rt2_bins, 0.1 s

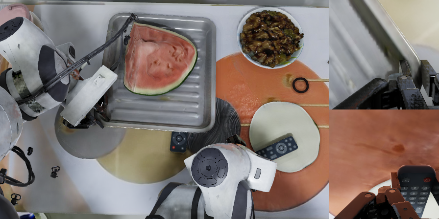R 281 -236 46, 18 -41 -90, 92 40 0, 37. L 380 133 102, -28 -37 -89, -78 62 -2, 18. Camera 113 -14 1100, 28 -1 -96, -2 -100 0

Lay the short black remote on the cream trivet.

0 130 123 128 128 129 127 255 128 128 128 128 128 128 254
